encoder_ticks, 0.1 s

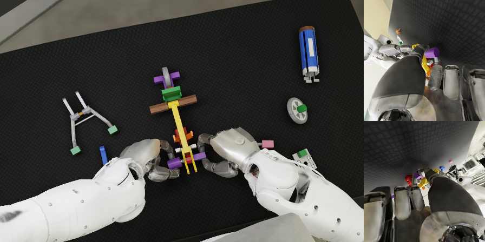R joints 10 -36 49 112 -126 12 -26, 366 -25 46, 7 50 -86, -100 8 -3, 11, tips -39 -87 192, -38 -107 194, -20 -77 100, 0 -78 94, 18 -84 82. L joints 104 -33 -54 106 -38 -27 -13, 362 54 44, -27 -51 -81, 92 10 -38, 29, tips -44 77 194, -42 115 194, -22 77 101, -3 78 96, 16 84 85. Camera 239 62 940, 25 -6 -97, -24 -97 0
2161,1642,2601,3322,609,2187,1748,11,-39,-87,192,-38,-107,194,-20,-77,100,0,-78,94,18,-84,82,3226,1668,1428,3258,1614,1746,1896,29,-44,77,194,-42,115,194,-22,77,101,-3,78,96,16,84,85

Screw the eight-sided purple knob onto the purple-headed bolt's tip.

2133,1651,2615,3324,559,2166,1768,0,-39,-87,192,-38,-106,193,-20,-77,100,0,-78,94,18,-84,82,3226,1674,1454,3208,1688,1874,1907,31,-44,78,194,-42,114,194,-22,77,101,-3,78,96,16,84,85
